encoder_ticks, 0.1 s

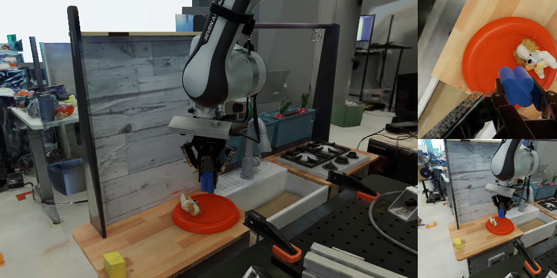R joints 5 42 0 -113 -3 157 62, 598 47 116, 2 -1 -100, 82 58 1, 36. Camera 47 459 454, 76 -57 -32, -60 -80 0
2100,2531,2044,760,2009,3839,2750,36

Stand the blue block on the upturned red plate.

2079,2585,2046,824,2028,3815,2746,0
